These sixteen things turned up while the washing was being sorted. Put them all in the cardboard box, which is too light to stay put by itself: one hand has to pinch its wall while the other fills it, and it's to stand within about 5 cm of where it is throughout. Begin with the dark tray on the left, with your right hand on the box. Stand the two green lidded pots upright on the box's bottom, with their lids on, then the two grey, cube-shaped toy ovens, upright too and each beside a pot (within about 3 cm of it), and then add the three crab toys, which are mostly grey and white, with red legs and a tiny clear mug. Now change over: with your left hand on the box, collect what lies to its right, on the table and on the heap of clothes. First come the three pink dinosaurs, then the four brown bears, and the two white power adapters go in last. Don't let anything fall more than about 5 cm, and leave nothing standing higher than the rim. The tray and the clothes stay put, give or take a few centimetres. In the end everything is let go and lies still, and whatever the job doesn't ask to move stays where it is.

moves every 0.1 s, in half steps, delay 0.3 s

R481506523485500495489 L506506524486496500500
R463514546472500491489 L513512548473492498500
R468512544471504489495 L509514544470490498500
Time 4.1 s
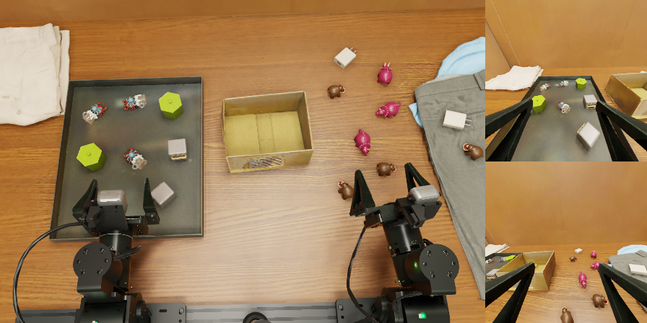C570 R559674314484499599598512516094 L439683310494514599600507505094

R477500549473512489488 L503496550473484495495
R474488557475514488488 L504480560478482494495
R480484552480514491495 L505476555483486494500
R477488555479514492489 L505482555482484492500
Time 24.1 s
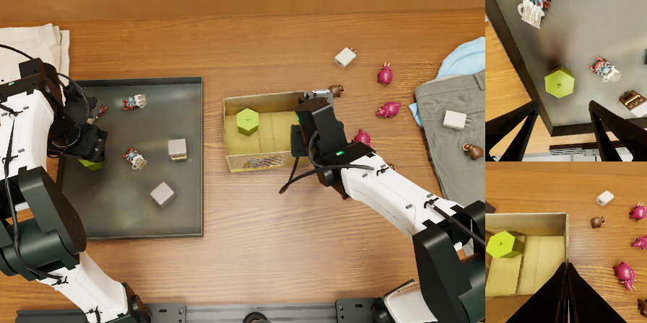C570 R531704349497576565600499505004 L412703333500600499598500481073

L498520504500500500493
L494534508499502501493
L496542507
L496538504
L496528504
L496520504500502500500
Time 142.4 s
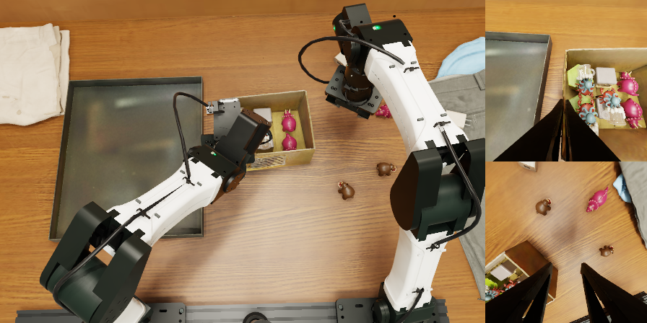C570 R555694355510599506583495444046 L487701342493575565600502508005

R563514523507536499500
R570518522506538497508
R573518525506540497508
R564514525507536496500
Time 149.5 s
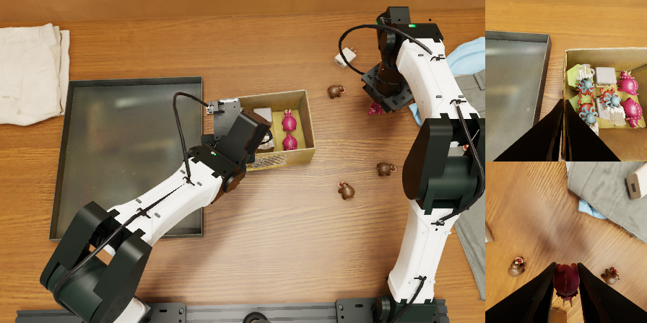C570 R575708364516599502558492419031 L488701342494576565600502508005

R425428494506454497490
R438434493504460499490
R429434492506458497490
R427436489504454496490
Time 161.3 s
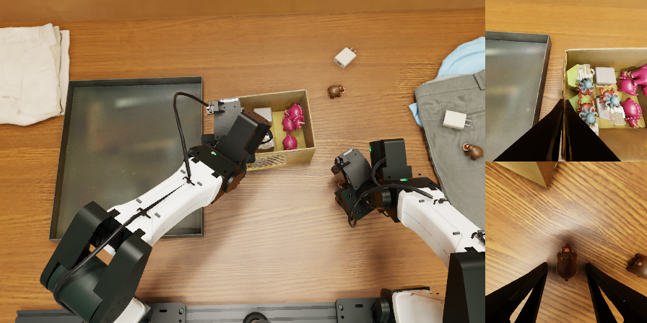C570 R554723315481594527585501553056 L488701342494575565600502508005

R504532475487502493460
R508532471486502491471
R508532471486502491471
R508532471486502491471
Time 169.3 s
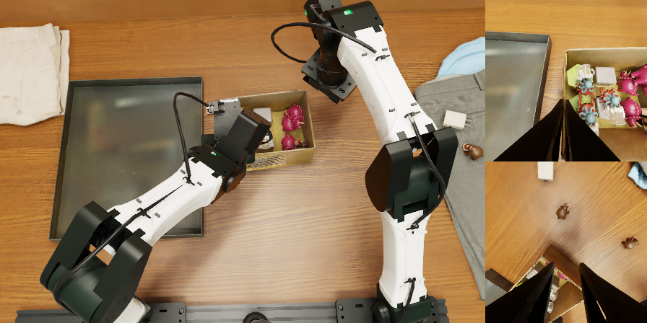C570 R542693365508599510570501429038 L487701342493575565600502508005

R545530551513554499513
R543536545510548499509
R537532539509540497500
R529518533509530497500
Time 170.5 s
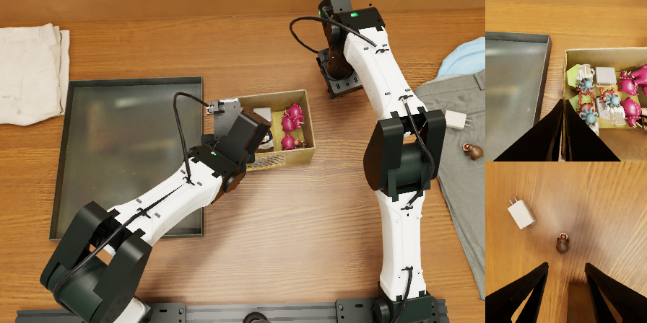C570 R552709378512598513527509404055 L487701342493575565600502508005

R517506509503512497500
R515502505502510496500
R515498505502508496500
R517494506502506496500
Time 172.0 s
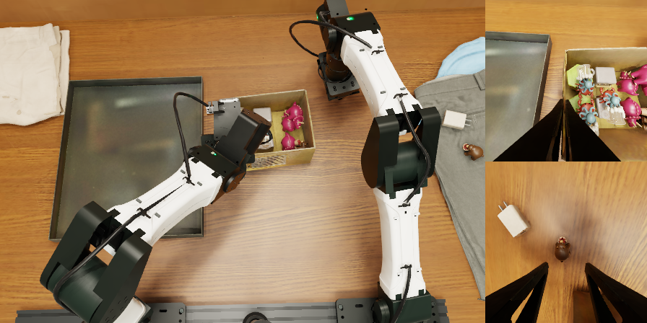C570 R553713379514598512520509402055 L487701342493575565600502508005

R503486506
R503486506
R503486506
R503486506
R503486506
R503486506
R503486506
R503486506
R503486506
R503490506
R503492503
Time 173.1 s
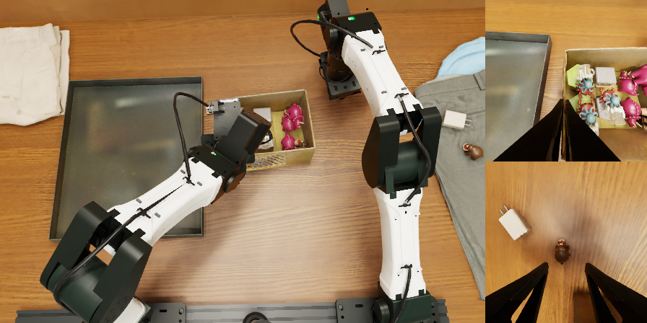C570 R554713379515598512519509402055 L487701342493575565600502508005

R501494501
R501494501
R501494501
R501514501
R501536504499500501500
R503554500
R504570496492500500500
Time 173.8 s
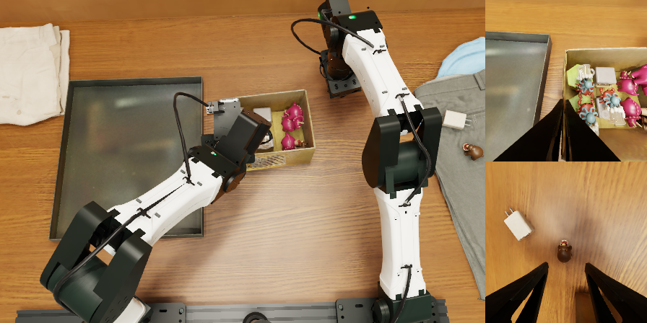C570 R554712380515598514519511402055 L487701342493575565600502508005

R503574492489500500500
R502568490490500498500
R500556492492498500500
R500550492494498500500
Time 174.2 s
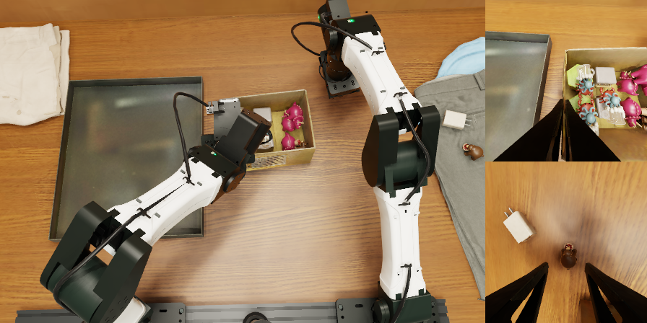C570 R554718382515598515518512402055 L487701342493575565600502508005

R500548492494498500491
R502550487492498500491
R500544486492498500460
R499544484492498500460
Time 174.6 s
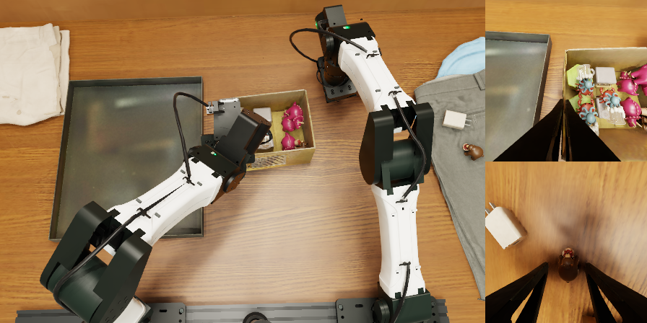C570 R554723383515598515518512402050 L487701342493575565600502508005

R500542483489498500471
R500542483489498500471
R500542483490498501471
R501494477494494500490
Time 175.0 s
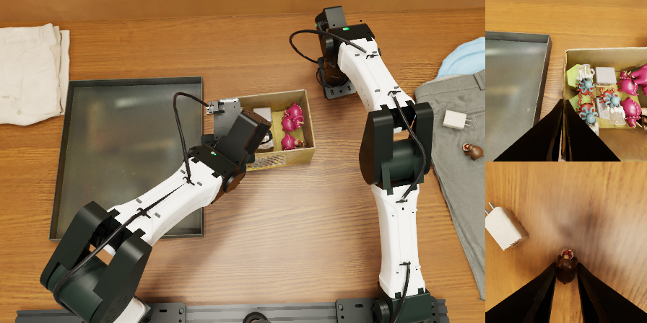C570 R554723383515598516518513403030 L487701342493575565600502508005

R502446473497488500490
R501398469501482499490
R499352479508478500490
R486336485516466502490
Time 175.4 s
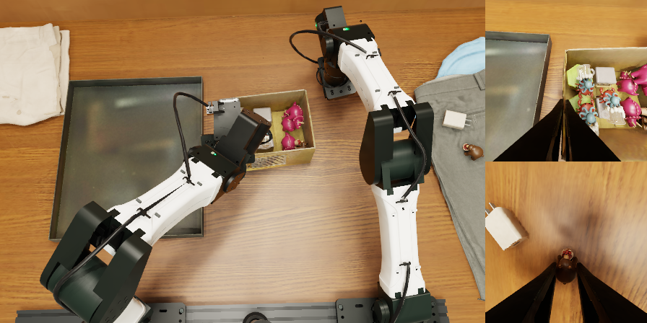C570 R554723382516598514519511402030 L487701342493575565600502508005

R474346486517456503490
R460384480511446503490
R447418473504440504490
R437448466498436504490
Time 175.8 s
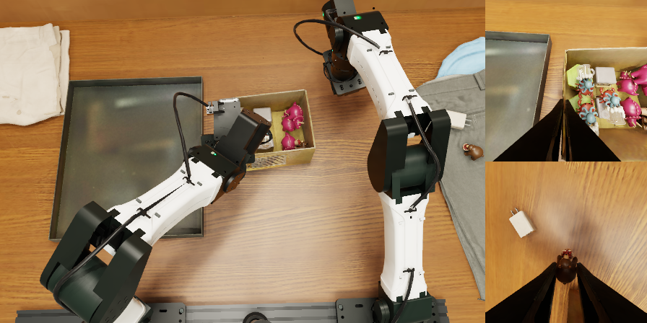C570 R555703378515597518530513405030 L487701342493575565600502508005

R428466458494434503490
R428476455493432501490
R431478456494432503490
R431478456496434501490
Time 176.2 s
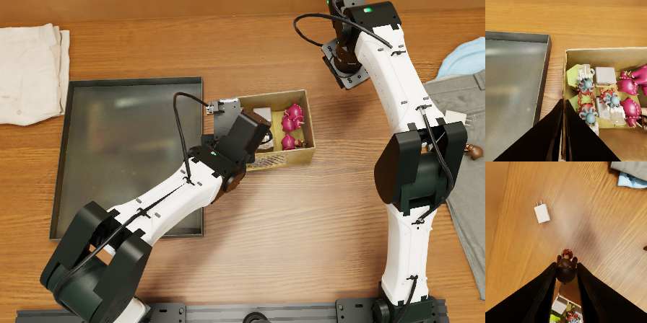C570 R550695375510597521553513416030 L487701342493575565600502508005

R430478458497434503490
R429478460499434501490
R429478460499432501490
R430478458499434501490
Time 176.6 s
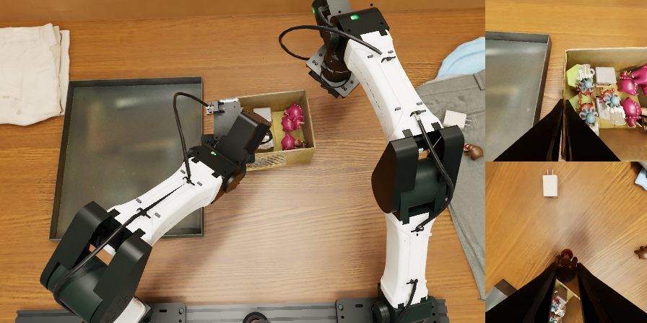C570 R541695368506598518575508434030 L487701342493575565600502508005

R430478458499434501490
R432478457500434500490
R433480456500434500490
R433486456500434500490
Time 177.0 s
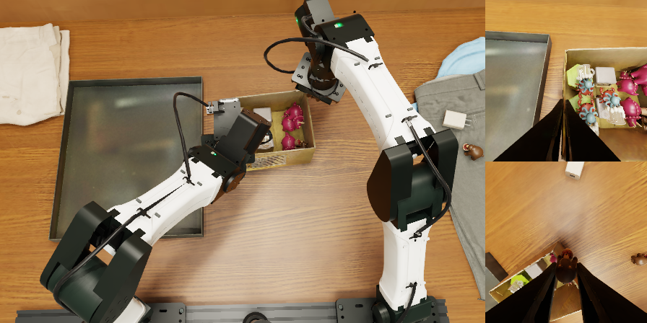C570 R533695363503599517591504458030 L487701342493575565600502508005

R433492458501434501490
R443520471500446503490
R455544482500458503490
R466552485498468504490
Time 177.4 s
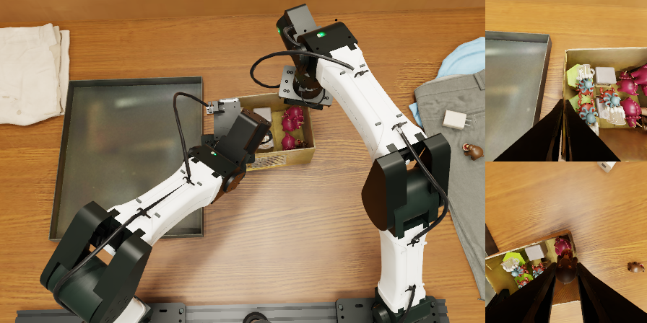C570 R525695358501599516599501486030 L487701342493575565600502508005

R475554488496476504490
R476552489496482504490
R479552492496486504490
R482554487491490503490
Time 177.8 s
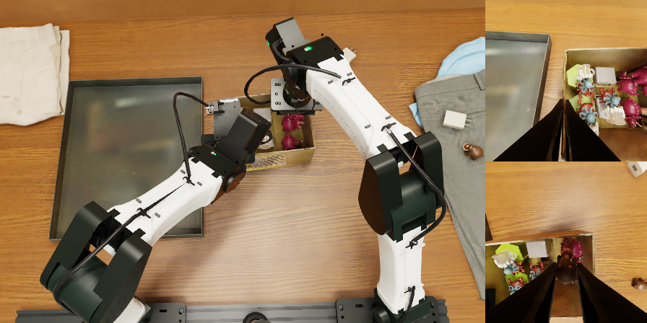C570 R522702358499598518600501501030 L487701342493575565600502508005

R483550485491490503490
R483542488491492503490
R485540487491492503490
R485546487490492504490
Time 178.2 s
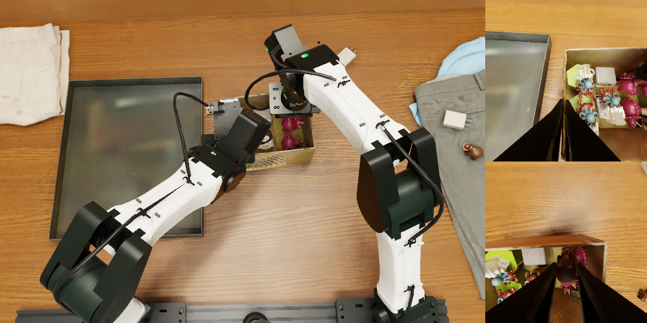C570 R521707359498598519600501503030 L487701342493575565600502508005

R486552485489492502490
R486554483489492502490
R488556481487492501490
R488556478487492501490
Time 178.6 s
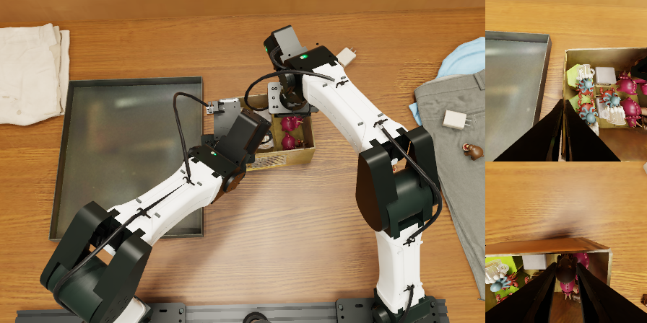C570 R520708361498598521600502503030 L487701342493575565600502508005

R487554477487492501490
R487554477487492501490
R487554477487492501490
R488554478487492501490
R488554478486492502490
R488554478486492502490
R487554477487492501490
R484530480486492502490
R481506480486492502490
R472496482487492504490
R462488486493492507490
R466504493497494508490
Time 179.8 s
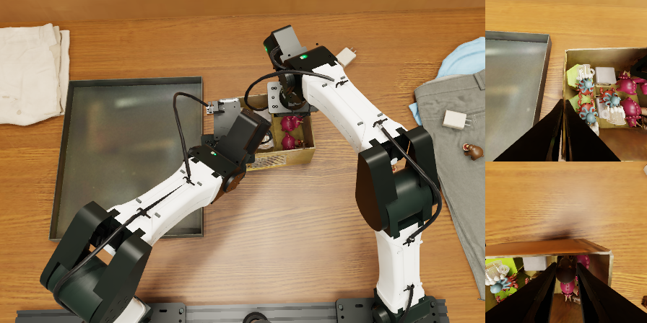C570 R520708361498598520600501504030 L487701342493575565600502508005

R469520491497494508490
R472532488496494507490
R475534482493494504490
R477536481493494504490
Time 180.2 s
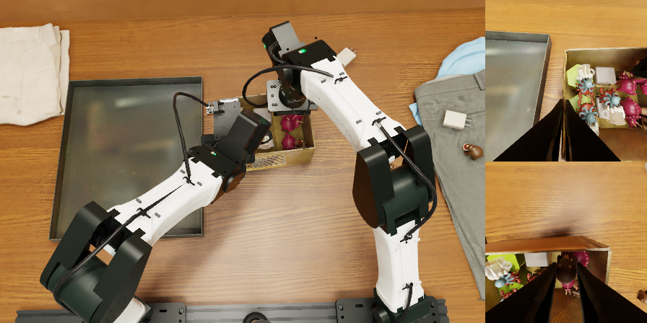C570 R520706361498598519600502504030 L487701342493575565600502508005

R479536481493494504490
R481538480493494504490
R484540480493494504490
R489542480491496503490
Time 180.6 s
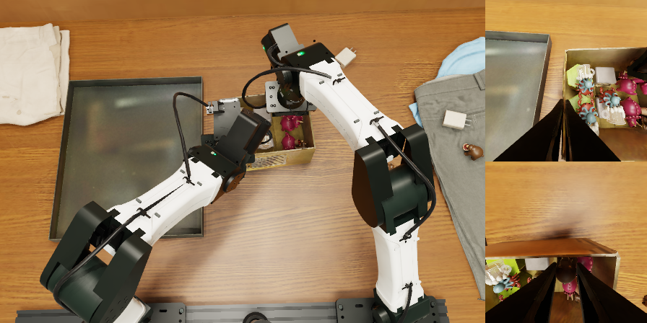C570 R519709361496598519600503505030 L487701342493575565600502508005

R494540479492496500490
R494534479492496500490
R495534477492496500490
R496530479490496498490
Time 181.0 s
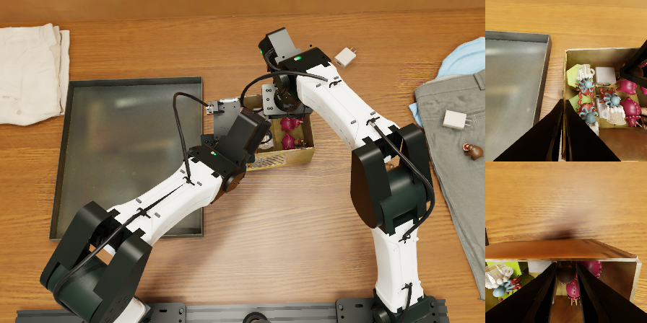C570 R517710360494598519600505506030 L487701342493575565600502508005

R499530479492496497490
R498528480492496497490
R499528479492496497490
R499528479492496497490
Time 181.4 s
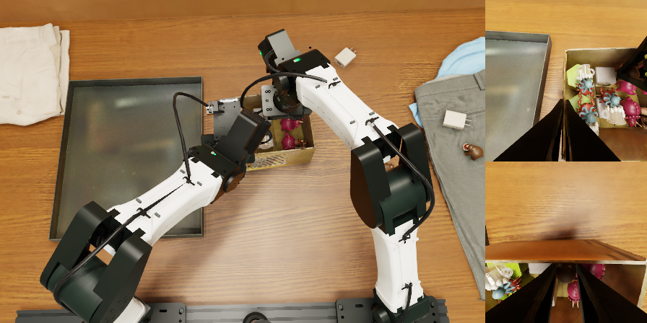C570 R516711360493598519600506506030 L487701342493575565600502508005

R499528479492496497490
R499528479492496497490
R499528479492496497490
R500522483493498498490
R502518490494498497490
R502514493
R503512494
R503512494
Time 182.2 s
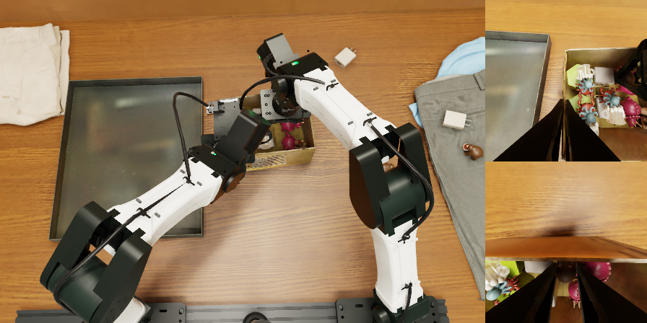C570 R516713358493598517600506507030 L488701342494576565600502508005

R503512494
R502512496
R503512494
R502510496
R503510494
R503510494
R503510494
R502510496
R502510496
R502510496
R503508497
R506506497
R506504497497498497514
R506502500499500499509
R506502500499500499507
R513502502
R513474499
R514444498
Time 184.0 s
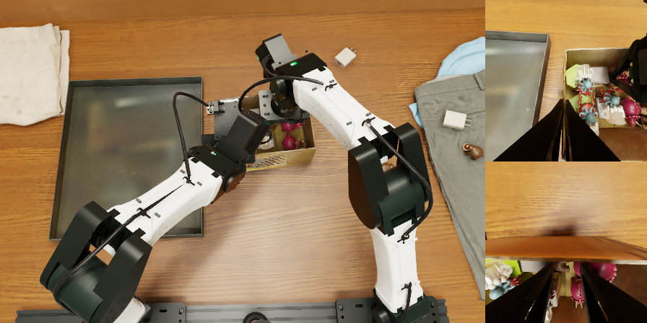C570 R515713358493598516600506508038 L488701342494576565600501507005

R510402496
R503366503508500500500
R507358504514488506500
R517364498518476510500
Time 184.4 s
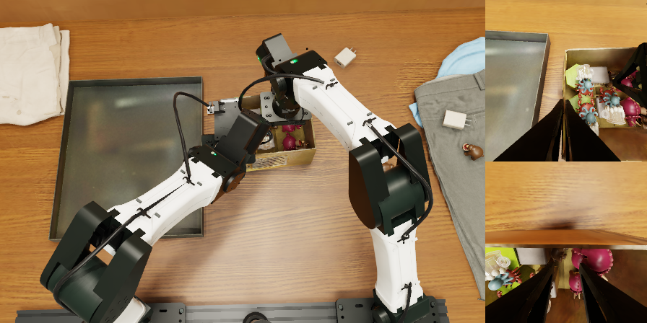C570 R518710354497600509600502507038 L488701342494576565600501507005

R537396487517460509500
R550422483515452510500
R556450472508444509500
R555466470507440507500
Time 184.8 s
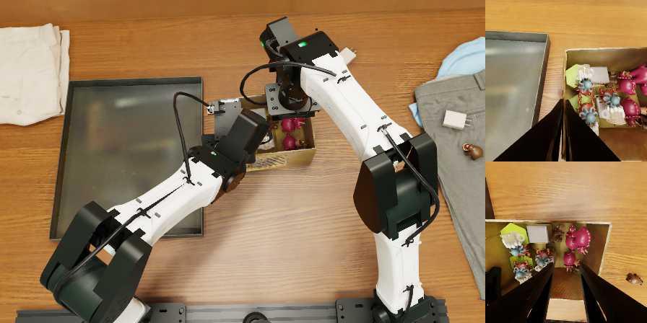C570 R521695352497599510599501515038 L488701342494576565600501507005

R549468470507438510500
R548464469510436510500
R548464472511436512500
R548466472511434512500
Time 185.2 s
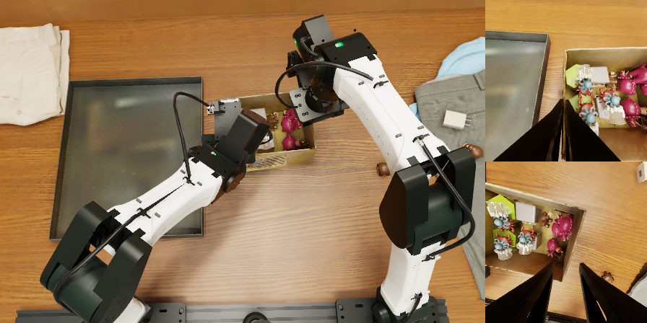C570 R532694347496600508594501535038 L488701342494576565600501507005

R549474470510434510500
R550480469510434510500
R552486468511434512505
R555488468512434510505
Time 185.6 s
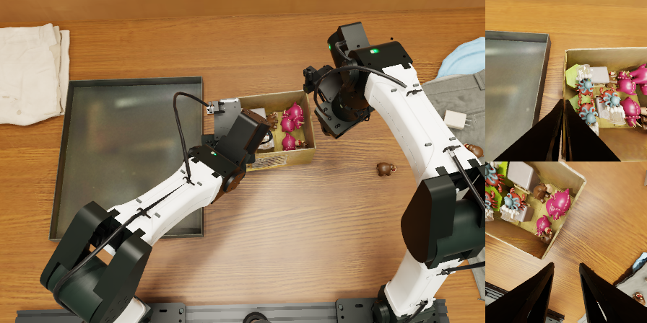C570 R545694340493600504578503562038 L488701342494576565600502508005

R556496469512436510507
R555500470514438512505
R535496481514450512500
R533498480512450510505
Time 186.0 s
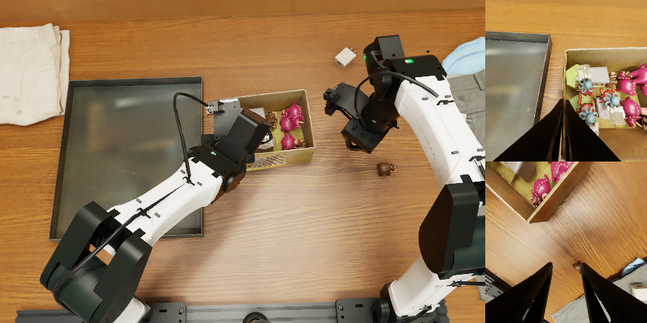C570 R556696333491600500561505579043 L487701342493575565600502508005

R537502478514450512505
R536500483512458510500
R532504487514456509500
R523506492515456508500
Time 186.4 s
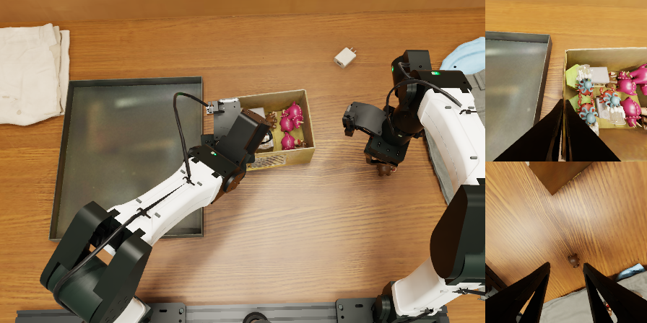C570 R566700328490599497541507591050 L487701342493575565600502508005

R523506492514460509500
R514498498514468509500
R504498504513472507505
R497502508513476507505
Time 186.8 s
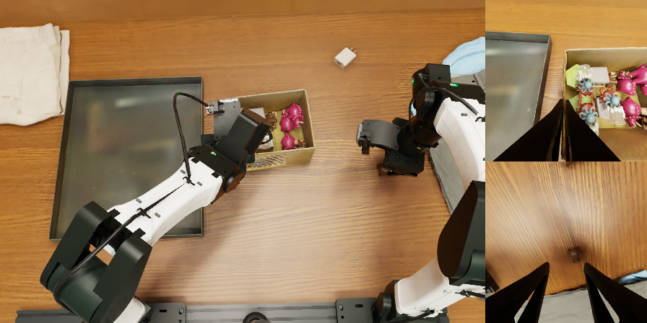C570 R574706323489599495520507598051 L487701342493575565600502508005

R497504508510478507500
R498506507508482509500
R497510508507484507500
R496512507505484509500
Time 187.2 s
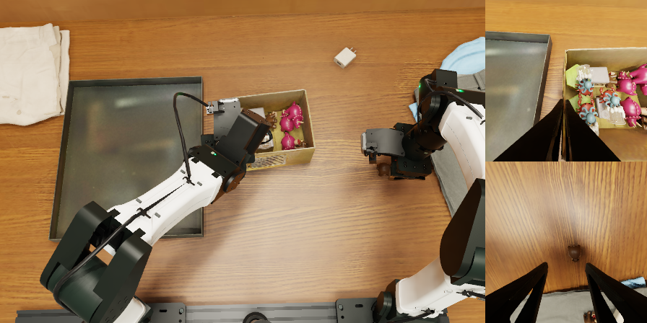C570 R576708323489599496508505600056 L487701342493575565600502508005

R494512505504486507500
R494508505505488509500
R494504505505492509500
R494498505504496507500
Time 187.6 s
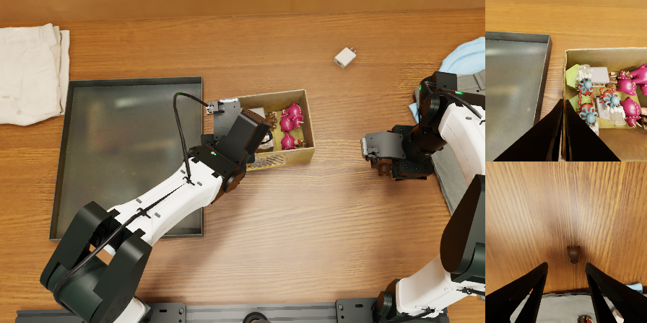C570 R577710323489599496501504600056 L487701342493575565600502508005

R493496507504498507500
R493496507504498507500
R493494507507498507500
R493494507507498507500
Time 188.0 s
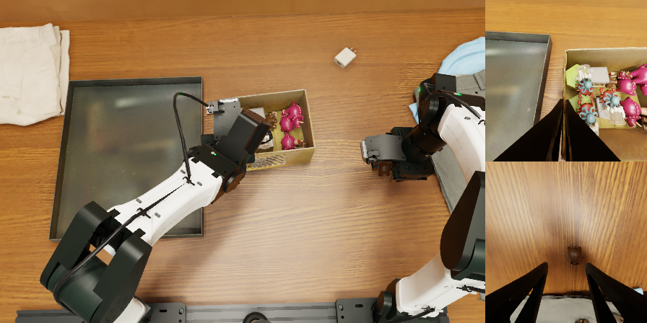C570 R577711323488599496498504600056 L487701342493575565600502508005

R493494507505500506500
R493492510505500506500
R493492510507500507500
R493492510507500507500
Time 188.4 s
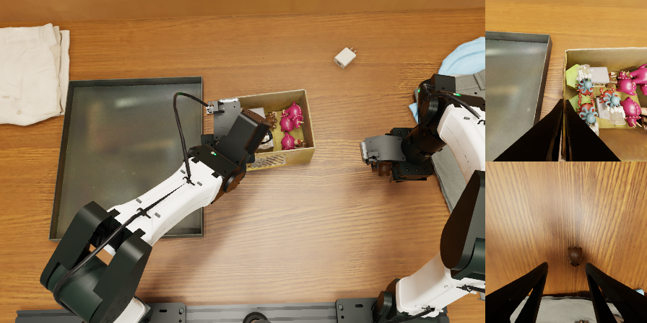C570 R577712323488599495497504600056 L487701342493575565600502508005

R493492510507500507500
R493492507505500506500
R493492507505500506500
R491492508505500506500
R493492507505500506500
R493492507507500507500
R493492507505500506500
R491490508505500506500
R493490510507500507500
R493490510507500507500
R493490510507500507500
R493490510507500507500
R493490510505500506500
R493490510505500506500
R493490510507500507500
R494510511507500507500
R495532510507502507500
R494546505504502507500
R494550500500504508500
R493540504501502507500
R494530505503502509500
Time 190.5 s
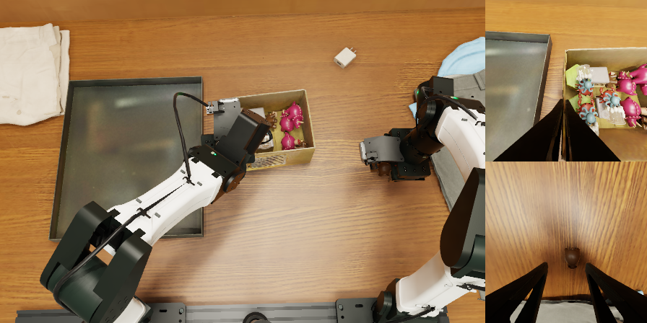C570 R578715324489599498497502600056 L487701342493575565600502508005

R494524508504502507500
R493524510504502507500
R493524507504502507489
R493532501501502507489
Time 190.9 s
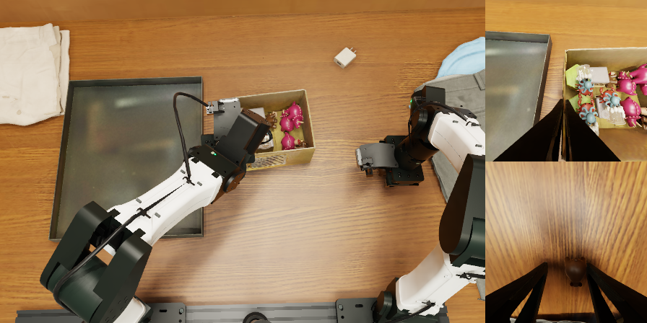C570 R578723324488599497498503600056 L487701342493575565600502508005

R492530494497502508460
R492530494497502508460
R492524494497502508471
R490524493497502508471
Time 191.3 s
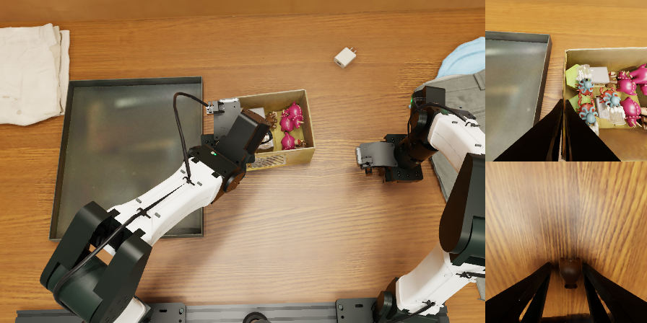C570 R578724325489599499498500600029 L487701342493575565600502508005

R490524493497502508471
R489478488496508507490
R488430484497516506490
R473400495498530504490
